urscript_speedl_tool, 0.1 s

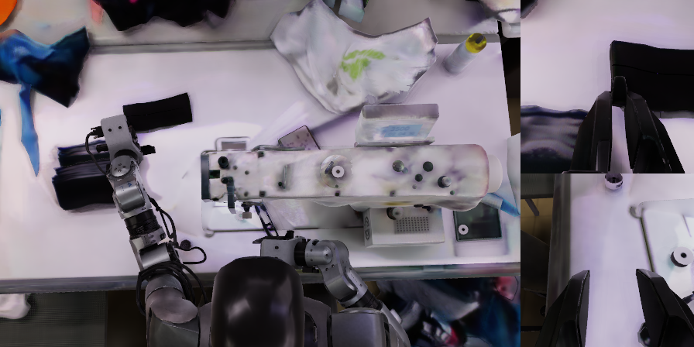R -5 1051 -2, -80 60 3, 5 2 100, 32. L -291 1067 263, -16 65 74, 98 0 22, 9. Camera 1104, 0 99 15, 100 0 0

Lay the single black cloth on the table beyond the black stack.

speedl(in_tool([0.000, 0.000, 0.000, 0.00, 0.00, 0.00]), a=5) # right
rq_move(159) # right
speedl(in_tool([0.030, -0.053, 0.033, 0.52, 0.07, -0.41]), a=5) # left
rq_move(255) # left
